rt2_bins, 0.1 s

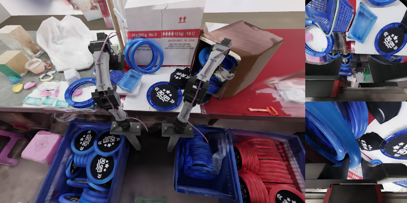R 349 -374 268, 36 -22 -91, -53 75 -39, 37. L 268 238 303, 47 2 -88, 3 -100 -1, 87. Camera -308 -52 866, 53 6 -85, 5 -100 -4

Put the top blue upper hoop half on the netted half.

0 119 139 129 127 127 131 255 128 128 128 128 128 128 0
